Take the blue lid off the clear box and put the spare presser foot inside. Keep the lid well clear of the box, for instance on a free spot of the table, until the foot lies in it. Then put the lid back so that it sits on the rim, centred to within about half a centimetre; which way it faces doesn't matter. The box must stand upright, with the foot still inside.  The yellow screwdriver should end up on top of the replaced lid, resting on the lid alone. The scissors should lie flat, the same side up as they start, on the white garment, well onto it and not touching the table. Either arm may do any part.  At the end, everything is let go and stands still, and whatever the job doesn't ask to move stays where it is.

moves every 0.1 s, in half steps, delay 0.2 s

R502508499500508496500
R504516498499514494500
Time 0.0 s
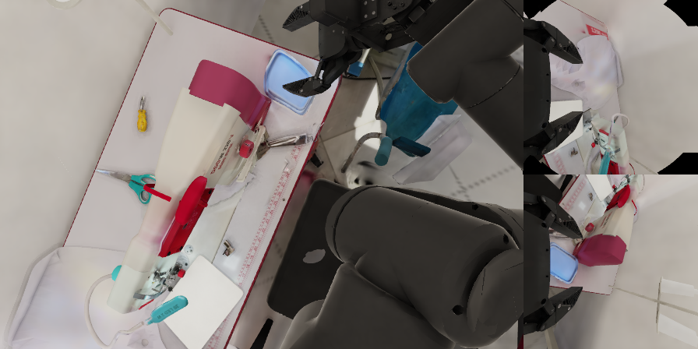C580 R478652310418558501500499600108e582617240 L401652137436556552563499578108e525618094

R506530490499524487500
R510542489498536481500e504496480
R509546481494542478500e494510487
R512554479491544476500
R506550480488544479500
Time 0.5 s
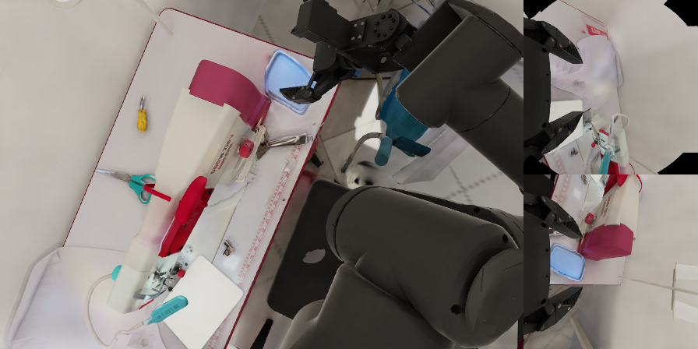C580 R481660310428567519524498597108e580619237 L401652137436556552563499578108e525618094

R500546482488546484500
R494540487489544485500
R490538487488540488500e460528552
R513534499489536485500e487506557
R518528500489534485500e486506551
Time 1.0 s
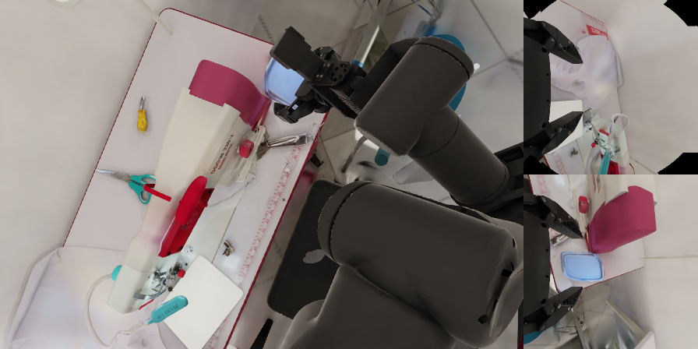C580 R483673306452580535558500581108e566633237 L401652137436556552563499578108e525618094

R516518501490528487500e497498541
R513514500491520491500e507490534
R509510500494510496500
R505508497
hold
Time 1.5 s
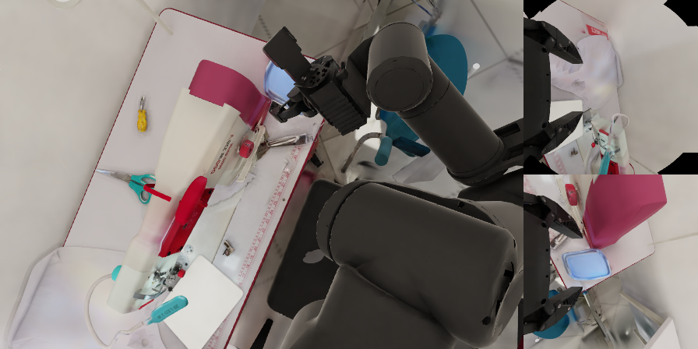C580 R484678306464585538572499569108e565634244 L401652137436556552563499578108e525618094

hold
hold
R498518505
R495536509
R491544504e523480511
R492548502e534468521
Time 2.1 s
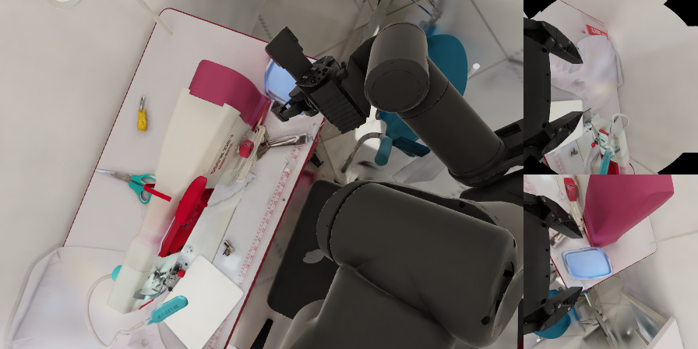C580 R485681307465586538572499569108e566633244 L401652137436556552563499578108e525618094

R501546497
R500536496
R499524498e517480521
R499518498e518478525
R505512496498498496470
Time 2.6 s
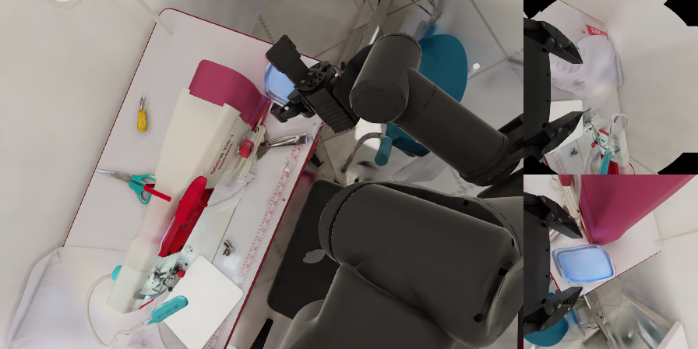C580 R483690308464585538573500569108e570629246 L401652137436556552563499578108e525618094

R503506496499500498470
R500502500500500500474
R500502500500500500487
R501502497499500498486
R501502497499500498486
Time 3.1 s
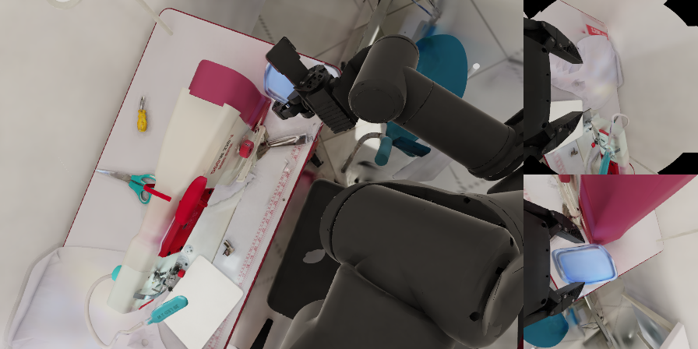C580 R483691308465586538573500569092e573627248 L401652137436556552563499578108e525618094

R501486497
R503472496
R502468504
R500474504e514482516
R500486504e513482514
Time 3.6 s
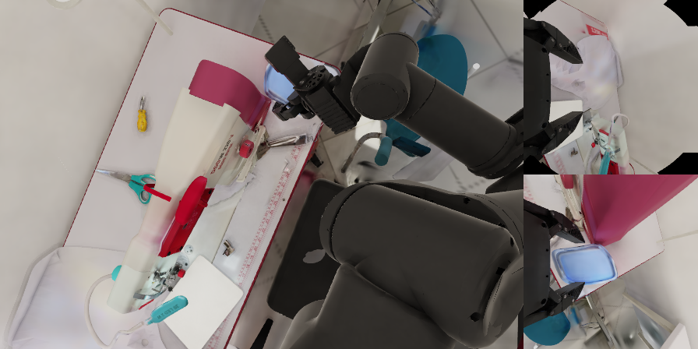C580 R483689307466587536572500569093e572627249 L401652137436556552563499578108e525618094

R504496503
hold
hold
hold
hold
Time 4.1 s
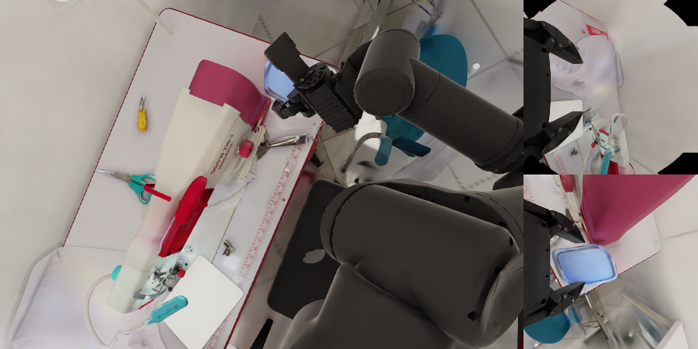C580 R484686308466586537573499569093e575623250 L401652137436556552563499578108e525618094

hold
R515492489500494500490
R529488477500488500490
R551488454502478499490
R558486431502470499490
R546496396500462496490
R526504377500454496490e558370488
R510518356496452497490e541382512
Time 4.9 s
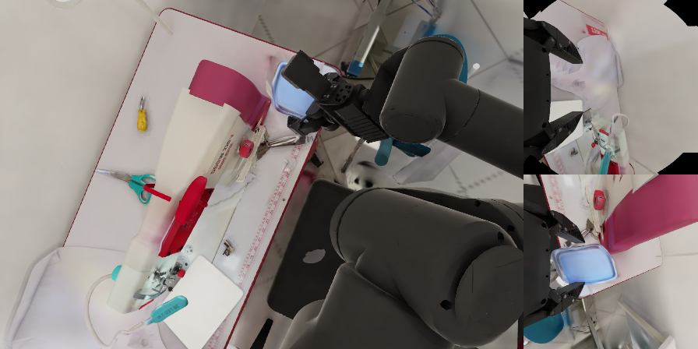C580 R491683296457585531557499582093e586610244 L401652137436556552563499578108e525618094

R509530354496452495490
R496542356494454496490
R488550362494456496490
R469552373494456496490
R454552383496458497490
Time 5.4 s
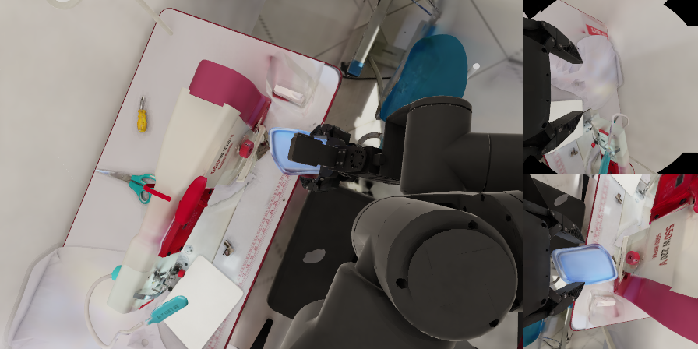C580 R491688264449585512519497598092e592590249 L401652137436556552563499578108e525618094

R431538404500460500490
R421528416498464501490
R412514440499470503490
R415508451500474504490
R421506464500478504490
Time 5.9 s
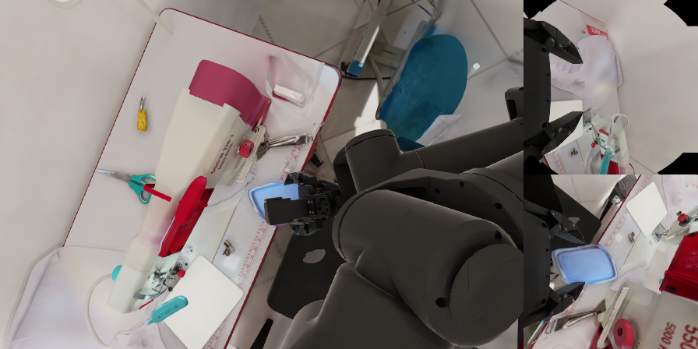C580 R478699239451587493484500599092e580608265 L401652137436556552563499578108e525618094

R432510472501480502490
R448518483501488502490
R464526488499494503490
R486528493
R495522498
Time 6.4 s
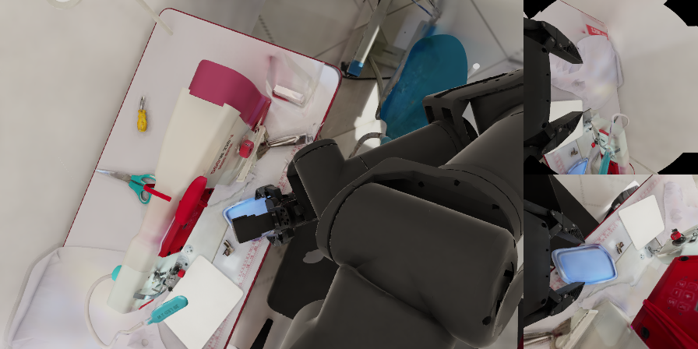C580 R463703231452586485469499595092e564625270 L401652137436556552563499578108e525618094

R500512500
R501504502
hold
hold
R501502502502500499517
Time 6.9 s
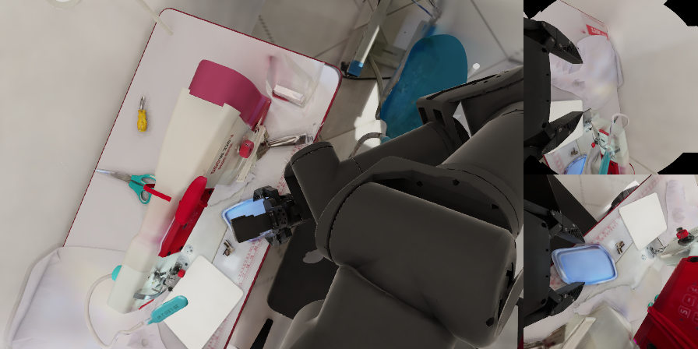C580 R462706230452586484468500595092e562626270 L401652137436556552563499578108e525618094

R501502502502500499517
R500500500500500500514
R500500500500500500507
R503484501
R505468502
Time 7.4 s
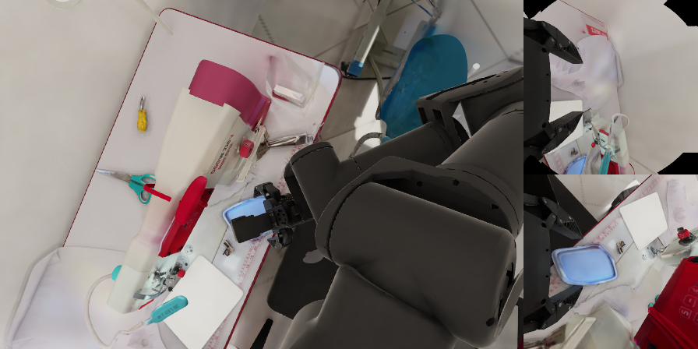C580 R462706230452586484468500595108e562626270 L401652137436556552563499578108e525618094

R495454494501496502471
R484452485501492502471
R456458463500482504460
R435464447498476505465
R423472435496472506478
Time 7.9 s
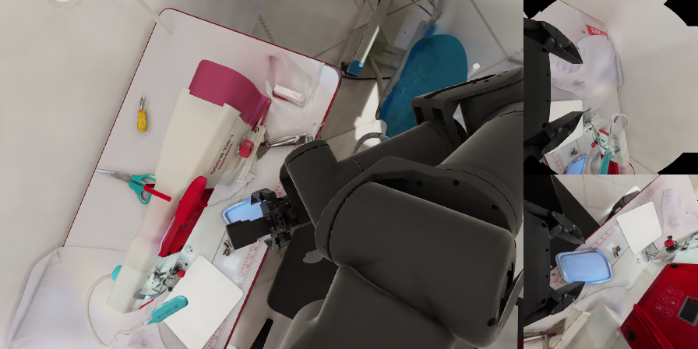C580 R461698228453587482463499593084e559628271 L401652137436556552563499578108e525618094

R418480435499472507490
R436488448500476504500
R450490459500482504500e420512518
R469494477501490502500
R480496490501494502500
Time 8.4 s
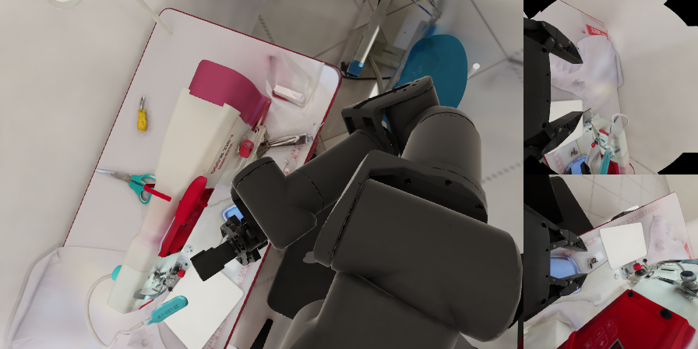C580 R445694212456585470443500582057e536637272 L401652137436556552563499578108e525618094

R493498494
hold
hold
hold
R497512495
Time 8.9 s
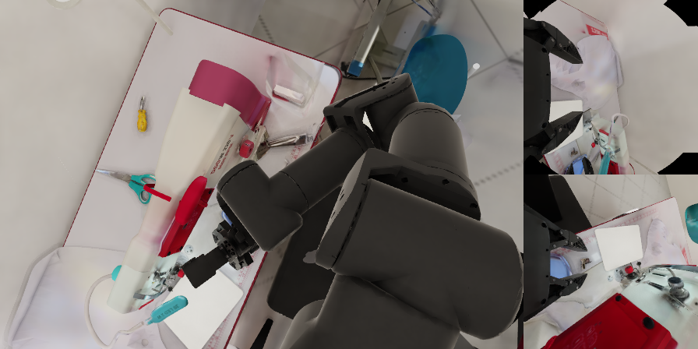C580 R442693211456584469441499581057e530638274 L401652137436556552563499578108e525618094

R494526492
R494538492
R494542492
R497536493
R497530495
R496520497e492494511
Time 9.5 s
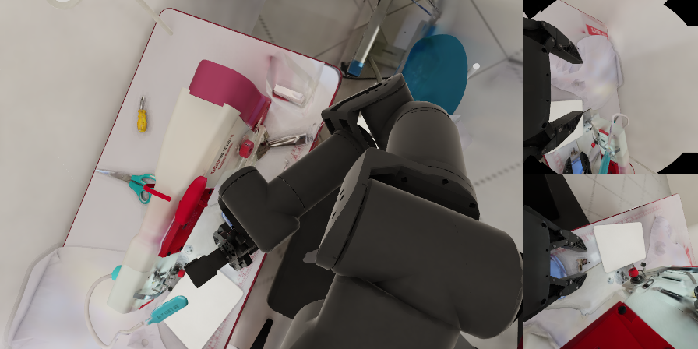C580 R440700209456584469441499581057e529638274 L401652137436556552563499578108e525618094

R499514498e492494511
R497508504501500502460
R501504502500500500460
R501502502502500499460
R502502504502500499466
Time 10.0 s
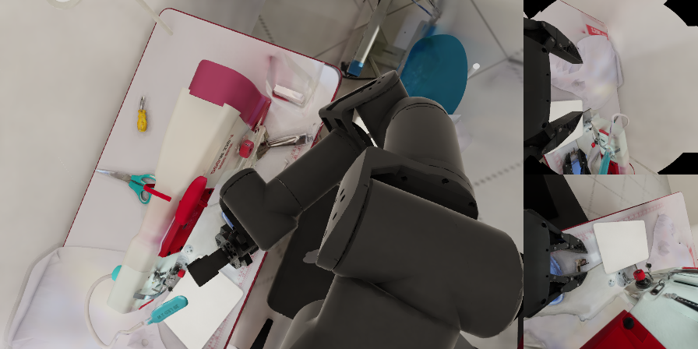C580 R440704208456584468441499580041e528637275 L401652137436556552563499578108e525618094

R502502504502500499466
R502502504500500500466
R502502504
R502502504
hold
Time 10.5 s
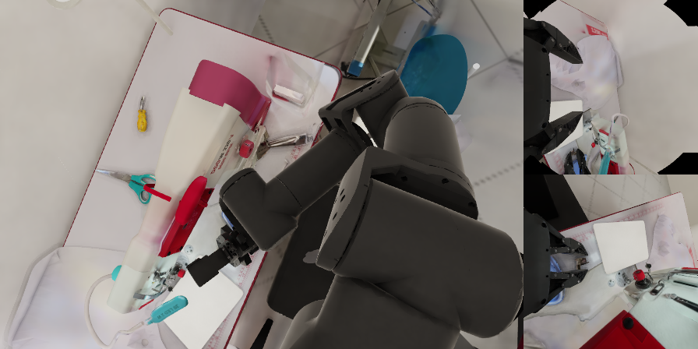C580 R440704208456584468440499580035e528637275 L401652137436556552563499578108e525618094

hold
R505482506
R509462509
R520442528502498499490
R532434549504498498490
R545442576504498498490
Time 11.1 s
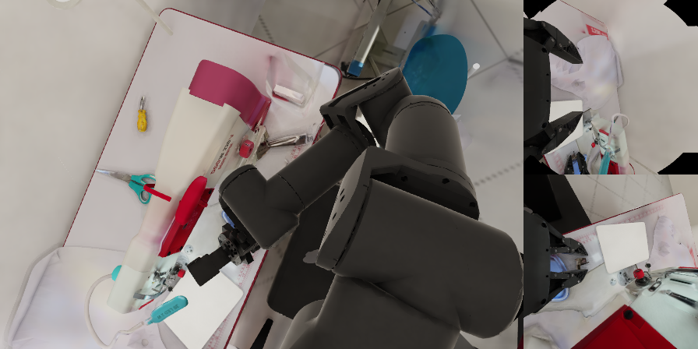C580 R444698211458585469440500580035e531633279 L401652137436556552563499578108e525618094

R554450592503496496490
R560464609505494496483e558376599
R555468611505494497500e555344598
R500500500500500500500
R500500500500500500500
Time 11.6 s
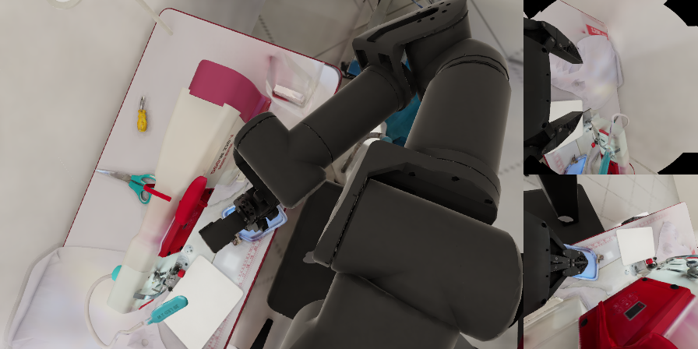C580 R456688232462587469437500578000e541619292 L401652137436556552563499578108e525618094

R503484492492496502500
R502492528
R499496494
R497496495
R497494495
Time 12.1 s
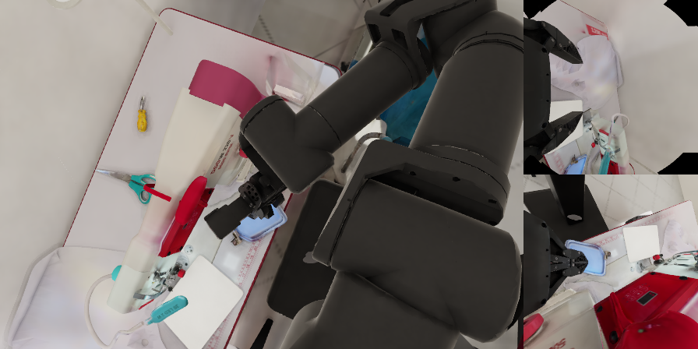C580 R458688236463588470437500577000e544611297 L401652137436556552563499578108e525618094

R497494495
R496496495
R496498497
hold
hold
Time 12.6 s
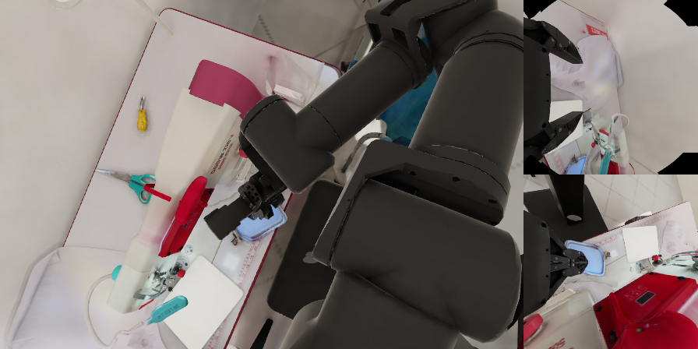C580 R458688235463588470436500577000e543612296 L401652137436556552563499578108e525618094

hold
R493504481500502500527
R487508464502504499527
R476514436499506498540
R464516420499508498535
R463516422499506498525
R462514429497506499512e442564432
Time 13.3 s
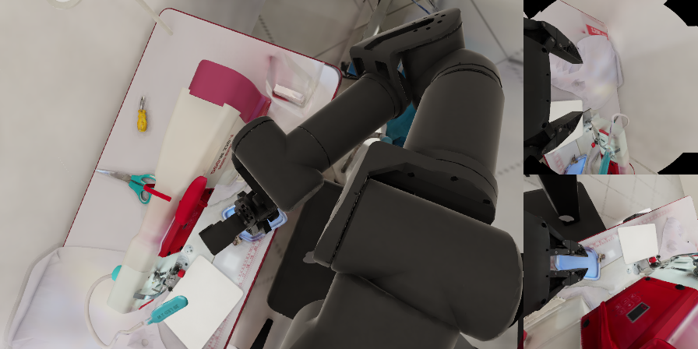C580 R454690227463589473440499580035e538624288 L401652137436556552563499578108e525618094

R473510457e455532466
R483508477502502499500
R494504492
R500502496
hold
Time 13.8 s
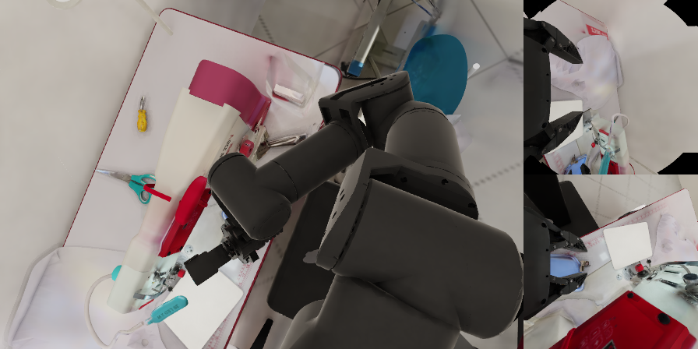C580 R448693215462589474443500582053e528637275 L401652137436556552563499578108e525618094

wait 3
R502506504506500504500
R502510504515502508500
R506514499523502516500
R508520494529502519500e510506489
R513518490522500514500
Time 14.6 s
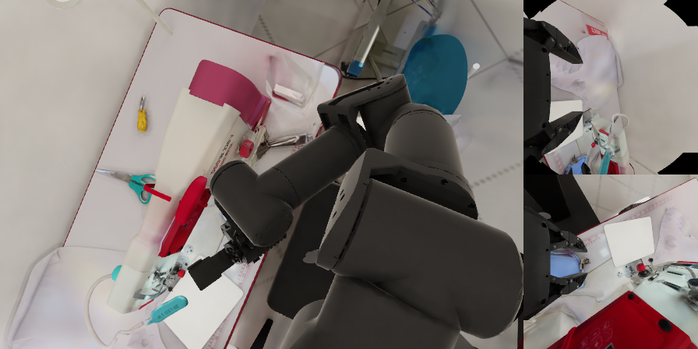C580 R447694217457589483445489583053e528638274 L401652137436556552563499578108e525618094

R512516492515500508500
R504508500512502507500
R507508492506500504500
R504504494e490496511
Re489494514
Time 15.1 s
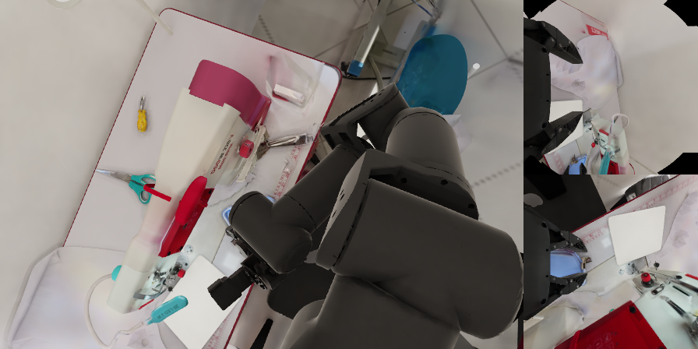C580 R448698217447585499449468580053e530639271 L401652137436556552563499578108e525618094

R496500506
hold
hold
hold
hold
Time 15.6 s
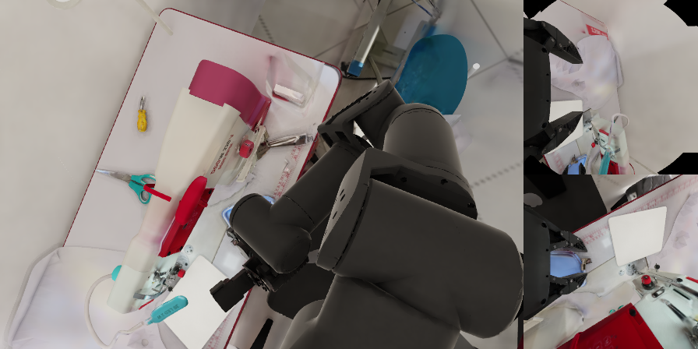C580 R448698216446584500449468580053e528639272 L401652137436556552563499578108e525618094

hold
hold
R496512500
R491524500
R495526503
R496518502e483490519
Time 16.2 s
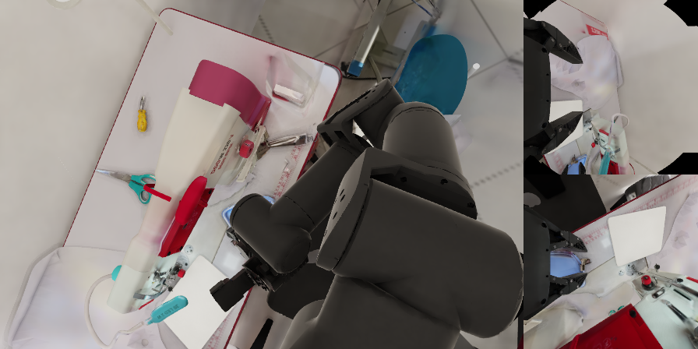C580 R447700216446584499449468580053e528638273 L401652137436556552563499578108e525618094

R498510501499500498460e485492516
R498506505499500498460
R502506508502500499460
R500506509503500501467
R500506509502500499467
